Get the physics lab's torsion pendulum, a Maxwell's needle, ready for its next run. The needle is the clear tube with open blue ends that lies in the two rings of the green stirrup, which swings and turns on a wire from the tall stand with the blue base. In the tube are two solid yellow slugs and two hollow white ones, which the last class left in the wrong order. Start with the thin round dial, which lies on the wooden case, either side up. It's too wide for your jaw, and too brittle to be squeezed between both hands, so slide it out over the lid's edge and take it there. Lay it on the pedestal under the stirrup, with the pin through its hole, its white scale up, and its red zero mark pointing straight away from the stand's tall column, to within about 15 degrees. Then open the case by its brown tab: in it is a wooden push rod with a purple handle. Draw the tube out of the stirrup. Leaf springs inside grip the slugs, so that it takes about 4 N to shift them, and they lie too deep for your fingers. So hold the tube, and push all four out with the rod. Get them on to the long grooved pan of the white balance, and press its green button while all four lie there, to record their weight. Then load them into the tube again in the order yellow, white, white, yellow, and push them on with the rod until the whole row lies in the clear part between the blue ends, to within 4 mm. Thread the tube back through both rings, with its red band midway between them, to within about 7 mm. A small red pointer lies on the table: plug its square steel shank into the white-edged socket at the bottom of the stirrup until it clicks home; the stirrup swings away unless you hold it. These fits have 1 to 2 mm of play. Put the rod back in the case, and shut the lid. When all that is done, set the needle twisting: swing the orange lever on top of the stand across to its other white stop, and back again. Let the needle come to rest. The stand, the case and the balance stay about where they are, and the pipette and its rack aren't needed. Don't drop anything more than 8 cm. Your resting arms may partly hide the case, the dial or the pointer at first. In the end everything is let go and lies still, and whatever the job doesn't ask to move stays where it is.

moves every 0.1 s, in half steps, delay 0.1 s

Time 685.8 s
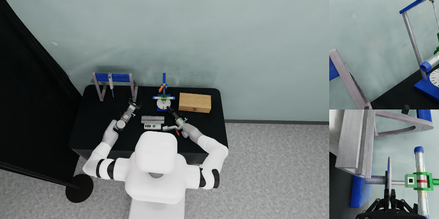C561 R507817433440499580500400500004e581767329 L449804441538509592585536461070e397779307

hold
hold
R500500500500500500514
R500500500500500500505
hold
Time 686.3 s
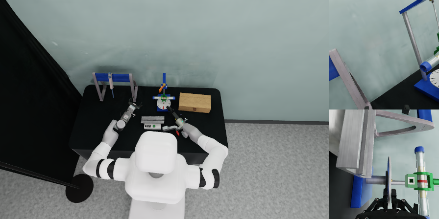C561 R507817433440500580500400500010e581767329 L449804441538509592585536461070e397779307

hold
hold
hold
hold
R504500496500500500510
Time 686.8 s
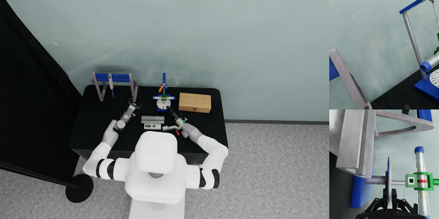C561 R507817433440500580500400500008e581767329 L449804441538509592585536461070e397779307

R506500492500500500510
R520500473500500500507
R532500456
R544500455492506508500
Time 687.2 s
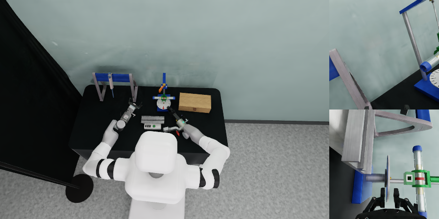C561 R510817430440499580501400500017e585767327 L449804441538509592585536461070e397779307

R546496463485512519500
R549490477476520531510
R551486489468526540510
R552482493466528544513
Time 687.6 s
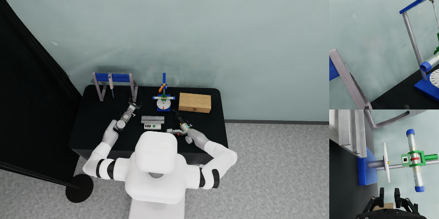C561 R520816424450502586519403513023e593766319 L449804441538509592585536461070e397779307

R552482495469530546508
R552484493469530546511
R552486493468528544507
R558492497477528545506
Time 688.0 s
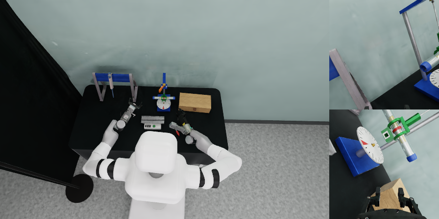C561 R531814423468511594554420528036e598766311 L449804441538509592585536461070e397779307

R560500499483532549500
R562510496487534551500
R562510498489534551500
R562514498487534551500
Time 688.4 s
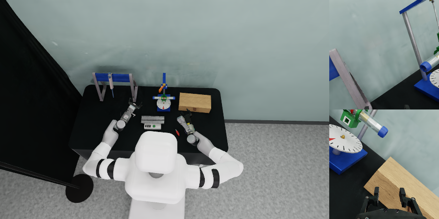C561 R544814423486515598584449520040e600768305 L449804441538509592585536461070e397779307

R562512498489534551500
R560510499489534551505
R560510499489534551505
R544504501494524536500
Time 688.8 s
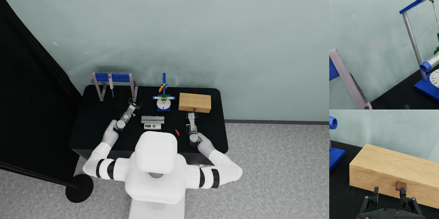C561 R557818423504523597599486499043e598771301 L449804441538509592585536461070e397779307

R530502500495516524500
R514500499497508512500
R502496502
hold
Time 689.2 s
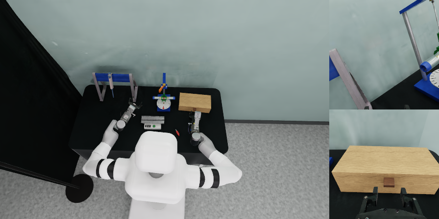C561 R562819423510527596599500490045e598772299 L449804441538509592585536461070e397779307

hold
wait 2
R502500508
R503502516
R503502522502500498494
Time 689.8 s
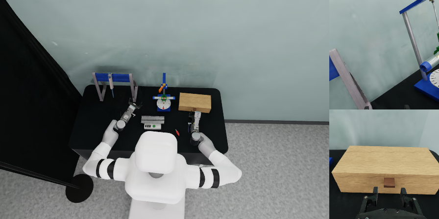C561 R562819423510527596599501489045e597772299 L449804441538509592585536461070e397779307

R503502524502500500494
R503502520500500500495
R503502518
R503502516
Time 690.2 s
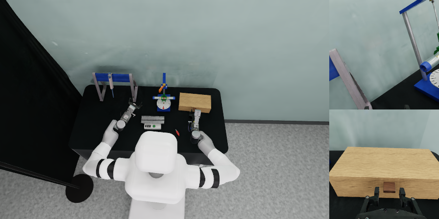C561 R563820427510527596599500489039e596773301 L449804441538509592585536461070e397779307

R503500510
R503500512502500500494
R501502514502500500494
R501500512502500500491
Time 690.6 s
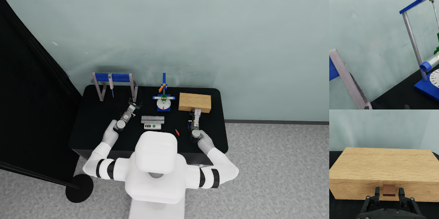C561 R563821429510526596599500489036e595774303 L449804441538509592585536461070e397779307

R500496506500498500488
R500496502500498500488
R500496502500500500489
R500496502502500500493
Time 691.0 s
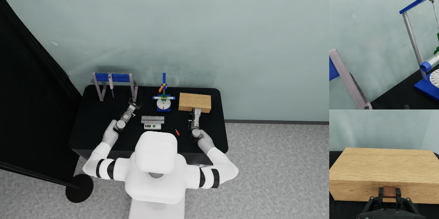C561 R563821430509526596600500490024e594774303 L449804441538509592585536461070e397779307

R500496502502500500494
R500496502500500500494
R500496502500500500504
hold
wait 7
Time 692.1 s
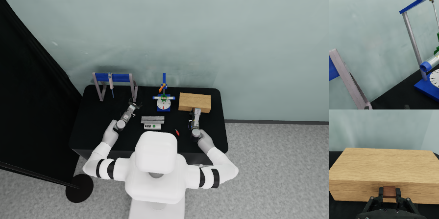C561 R563821430510526596600500490024e594774304 L449804441538509592585536461070e397779307

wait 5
R500494500500500500507
R500488502
R500474504
R500464506
R503452512
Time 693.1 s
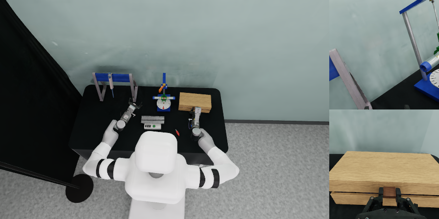C561 R563816431510526596600500490024e595773304 L449804441538509592585536461070e397779307

R503448516
R503444524
R504444530
R504446538
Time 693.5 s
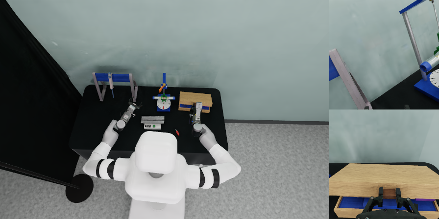C561 R564806435509527596600500490024e597770306 L449804441538509592585536461070e397779307

R504450542
R505456548
R505460552
R507468554
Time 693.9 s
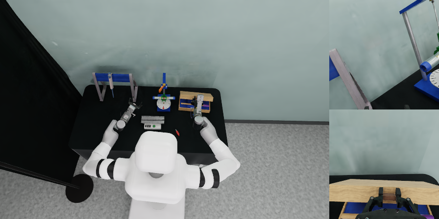C561 R564795445509526596600500490024e596768312 L449804441538509592585536461070e397779307

R507474556
R507480560
R508486562
R508494564
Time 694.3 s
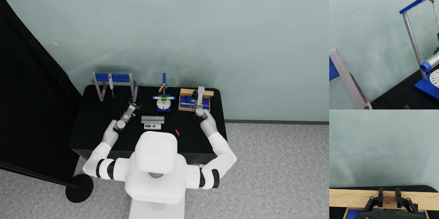C561 R566789456509526596600501490024e592766320 L449804441538509592585536461070e397779307

R508500562
R506506536
R504510530
R504512534
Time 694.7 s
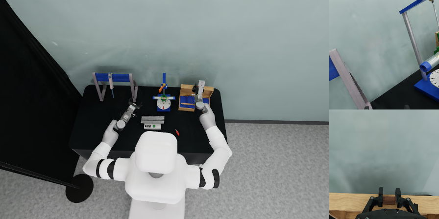C561 R567787467509526596600501490024e586764328 L449804441538509592585536461070e397779307

R506514534
R503514520
R503514516
R503516516
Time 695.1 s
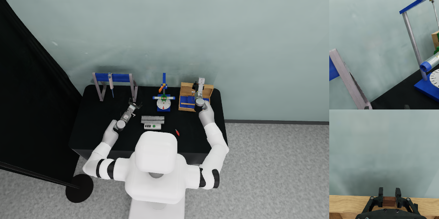C561 R567787473509525596600501490024e582762333 L449804441538509592585536461070e397779307

R503516516
R503516512
R503514510
R503516510
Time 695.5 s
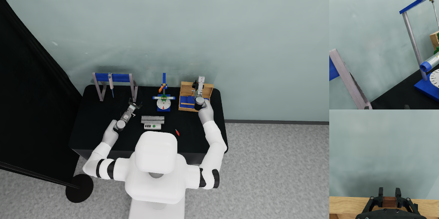C561 R567788476509525596600501490024e579761336 L449804441538509592585536461070e397779307

R503516512
R502514508
R502512500
R502512498
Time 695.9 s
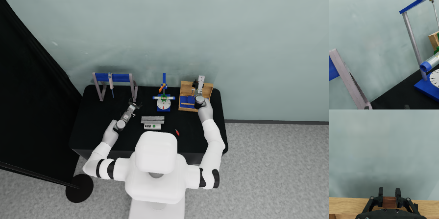C561 R568788479509526596600501490024e577760338 L449804441538509592585536461070e397779307

R502512498
R502512496
R502512496
R502512496
R502510498
R502510498
R502510498
R502510498498502500490
R502510498
R502508498
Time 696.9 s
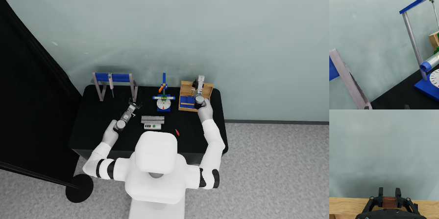C561 R568788479510525596599500490024e577760338 L449804441538509592585536461070e397779307

R502508496
R502510496
R502510498498500500508
R502508498
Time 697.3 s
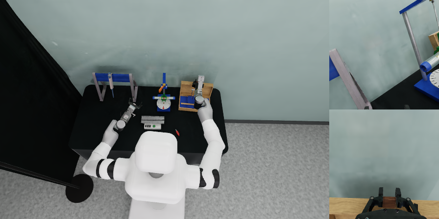C561 R568788479510525596599500490024e577760338 L449804441538509592585536461070e397779307

R502508498
R502508498
R502508498
R502508498498500500514 L508498498502500506500
R502508498498500500513 L514498495505500512500
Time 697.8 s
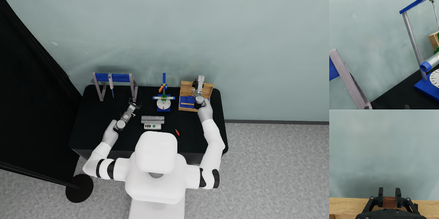C561 R568789478510525596599500490026e577760338 L450804441538509592585537461070e397779307

R498494496500500500518 L533494488509504526495
R494476494500498500511 L547490483514504539495
R490458469502498502507 L559484483518504543493
R489444447 L561484481518506543495
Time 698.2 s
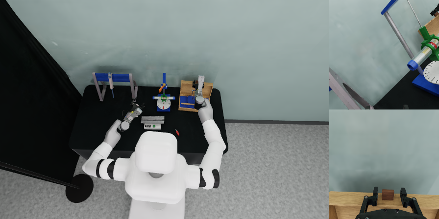C561 R568788476510527596599500489044e579760336 L456803438537510592574558464065e396778308

R466452426502492500500 L561486481516506543493
R447460415502484500500 L559484481516504543495
R417480419500476500500 L561484481518504543494
R400494426500470500500 L561484481519506545500
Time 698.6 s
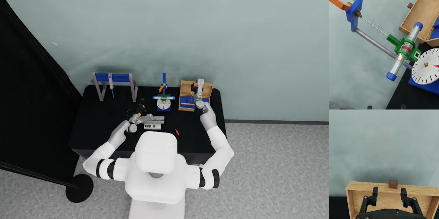C561 R561780462504527596600499496045e590764326 L467800435536511593549582472058e397778311

R388498430498466500495 L563484480518506543493
R390502430496466500495 L563482480518506543495
R388498432498468500494 L563486482516506541493
R388500430498468500500 L561486486514504539495
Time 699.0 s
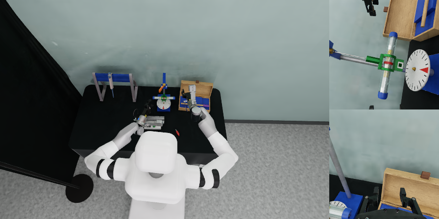C561 R540780447483529594598499518041e594765319 L478798431535510593518597483050e398777316

R386500430498466500500 L551492509510504528500
R390500430498466500500 L542494530507504514500
R399502446498470500495 L520498535504500506500
R408504461498476500495 L513500525
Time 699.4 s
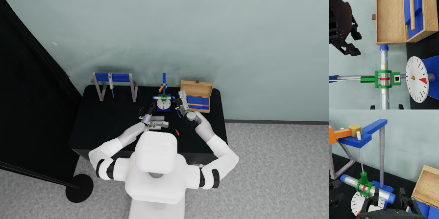C561 R518781434462531587592500540038e595766317 L487797434535510593501599489047e403776323

R430506500500486502500 L507502512
R448506531502492502500 L504500504
R470506538
R480500529
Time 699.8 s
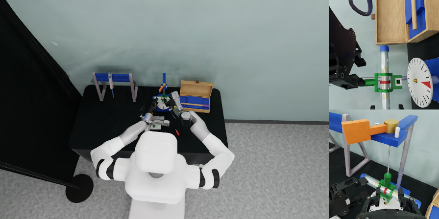C561 R506785434454532583588501548035e590767321 L488797436535510593500599489047e405776324

R489496517
R494492506
R494490502
R494490500
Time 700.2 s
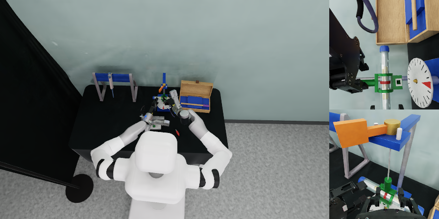C561 R504785437454532583588501548035e587768324 L488797436535510593500599489047e405776325

R496492500
R496492500
R496492500
R498494500
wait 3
R496502506 L502500506
R493504512 L505500512
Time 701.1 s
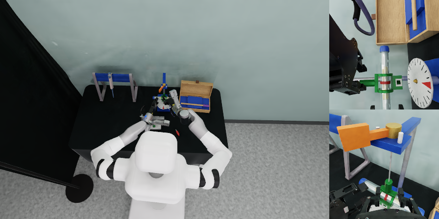C561 R504784437453531583587500549035e587767324 L488797436535510593500599489047e405776325

R491510519500500500493 L505500518500500500493
R491510519500500498493 L507502520500500500493
R491510517 L505500520500500500495
R493508514 L505500516
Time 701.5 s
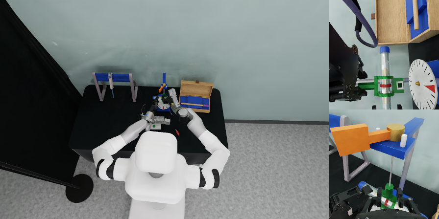C561 R502785441453531583587500549029e584768326 L490797439535510593500599490041e407776327

R495508512498500500492 L503500514500498500495
R497506510498500500492 L505500514
R496506508500500500494 L505500514
R498506506 L503500512
